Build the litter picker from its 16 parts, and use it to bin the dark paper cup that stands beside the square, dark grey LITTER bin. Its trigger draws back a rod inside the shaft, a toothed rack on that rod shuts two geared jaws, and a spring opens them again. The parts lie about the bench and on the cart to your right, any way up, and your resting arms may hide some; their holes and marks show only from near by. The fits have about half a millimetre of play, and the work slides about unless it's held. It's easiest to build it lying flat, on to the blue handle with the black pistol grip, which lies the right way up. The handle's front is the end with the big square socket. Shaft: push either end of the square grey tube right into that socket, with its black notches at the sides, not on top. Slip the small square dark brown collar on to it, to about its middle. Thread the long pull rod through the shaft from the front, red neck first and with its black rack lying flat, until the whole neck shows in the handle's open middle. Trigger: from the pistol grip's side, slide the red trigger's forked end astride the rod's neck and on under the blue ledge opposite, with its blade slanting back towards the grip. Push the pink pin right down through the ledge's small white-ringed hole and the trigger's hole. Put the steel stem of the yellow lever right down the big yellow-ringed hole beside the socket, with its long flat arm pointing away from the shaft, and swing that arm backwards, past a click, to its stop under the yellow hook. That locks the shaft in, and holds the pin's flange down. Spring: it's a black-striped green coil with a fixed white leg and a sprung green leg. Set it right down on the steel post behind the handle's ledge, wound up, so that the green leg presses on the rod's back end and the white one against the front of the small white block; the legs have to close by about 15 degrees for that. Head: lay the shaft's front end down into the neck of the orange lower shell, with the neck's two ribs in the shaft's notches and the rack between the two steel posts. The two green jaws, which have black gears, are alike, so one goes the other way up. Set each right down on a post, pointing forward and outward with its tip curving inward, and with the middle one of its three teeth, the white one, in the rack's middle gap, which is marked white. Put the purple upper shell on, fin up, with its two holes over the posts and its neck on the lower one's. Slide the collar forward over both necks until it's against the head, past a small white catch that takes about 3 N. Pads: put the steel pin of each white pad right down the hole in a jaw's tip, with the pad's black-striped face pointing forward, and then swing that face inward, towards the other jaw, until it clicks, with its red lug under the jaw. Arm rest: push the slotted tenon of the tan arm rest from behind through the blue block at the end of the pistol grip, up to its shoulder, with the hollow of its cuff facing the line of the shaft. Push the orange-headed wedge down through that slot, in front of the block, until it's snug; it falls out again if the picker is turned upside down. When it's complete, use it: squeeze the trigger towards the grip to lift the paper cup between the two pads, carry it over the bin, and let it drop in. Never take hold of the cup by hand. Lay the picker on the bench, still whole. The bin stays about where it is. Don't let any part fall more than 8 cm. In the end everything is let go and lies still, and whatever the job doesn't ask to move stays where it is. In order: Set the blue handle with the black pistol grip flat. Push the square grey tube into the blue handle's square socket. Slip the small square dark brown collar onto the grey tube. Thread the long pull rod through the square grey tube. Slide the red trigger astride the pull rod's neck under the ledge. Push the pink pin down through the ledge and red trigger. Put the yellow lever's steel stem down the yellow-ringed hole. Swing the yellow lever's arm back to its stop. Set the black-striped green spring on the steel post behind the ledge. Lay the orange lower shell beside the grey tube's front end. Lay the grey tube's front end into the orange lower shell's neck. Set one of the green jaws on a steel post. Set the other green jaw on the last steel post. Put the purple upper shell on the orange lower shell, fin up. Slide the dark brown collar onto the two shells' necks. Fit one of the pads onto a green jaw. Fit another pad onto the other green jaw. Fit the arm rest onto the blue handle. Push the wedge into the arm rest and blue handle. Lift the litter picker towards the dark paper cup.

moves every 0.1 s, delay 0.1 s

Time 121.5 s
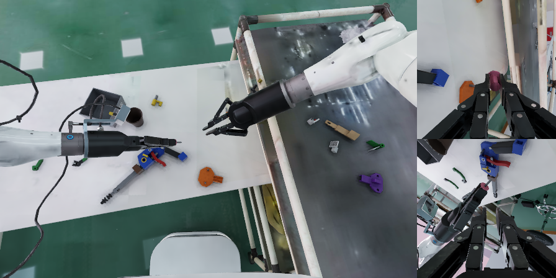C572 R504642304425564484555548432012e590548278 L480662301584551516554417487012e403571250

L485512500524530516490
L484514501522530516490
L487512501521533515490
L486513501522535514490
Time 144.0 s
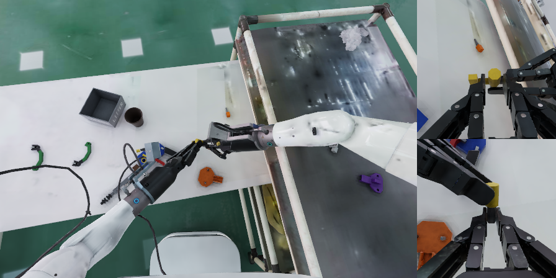C572 R504677304438578514514493599012e600564260 L500672305560534573563424483023e425592201

hold
L497498496
L494497493
L487494487499501499500
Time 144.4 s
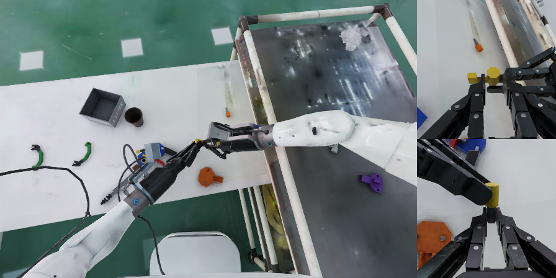C572 R504677305438578514514493599012e600564260 L500671304560534572563424483023e424592200

L482490483499501498500
R496498499499499501490 L483489485494503490500
R493496498498497503490 L486490489489504483500
R487492495498493507490 L486490500483506479517
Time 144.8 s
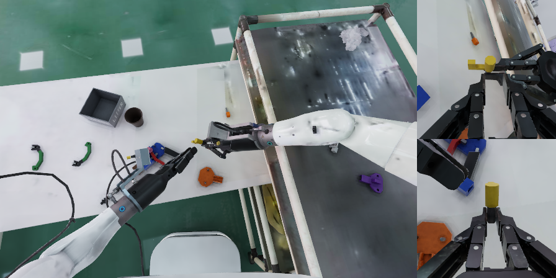C572 R503676305437577513513493599012e599564260 L495668297566531569553416487023e418589201

R482489491498492511490 L492491503476508476517
R481490489498494511490 L493489508471508481513
R484493489499496509490 L494490506467508485500
R491497493500498505490 L492492504464507490500
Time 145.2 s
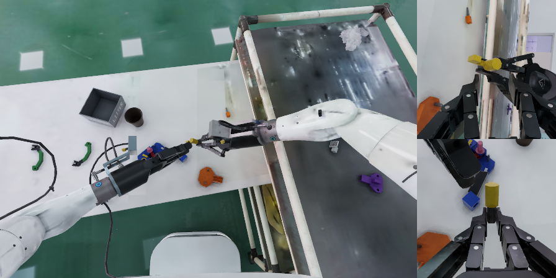C572 R498673303427568507503494600011e595569259 L492664299581530550523405520039e409586222

R496500496 L491494505462505493500
R499500498 L491493505462502496500
L491494504463501499500
L493495503463498502500
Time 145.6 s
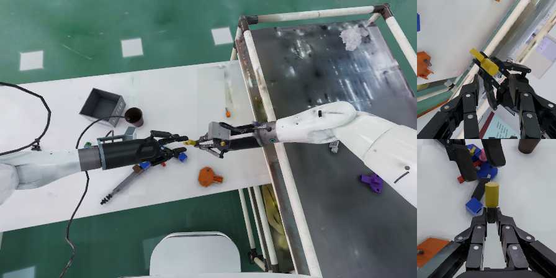C572 R496672302425566506503494600011e594571258 L490661300587542526513429569039e403575242

L494494504462496505500
L494495503465494507500
L493495505468492509500
L497497501478494508500
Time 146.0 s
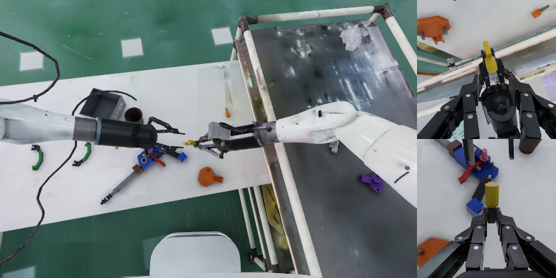C572 R496672302425566506502494600011e594571258 L487659302583556507507477597039e402565257

L498498502488496506500
L497501499495498503500
L495502501
L497502500
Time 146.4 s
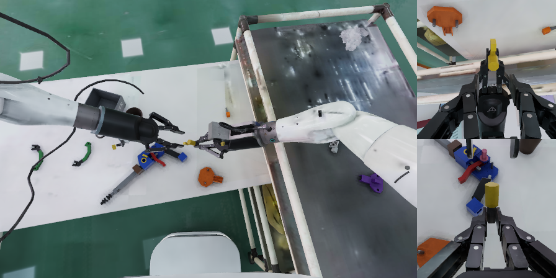C572 R496672302425566506502494600011e594571258 L487658302579561501503494600039e402559262

L498501500
L498501499
L498501499
hold
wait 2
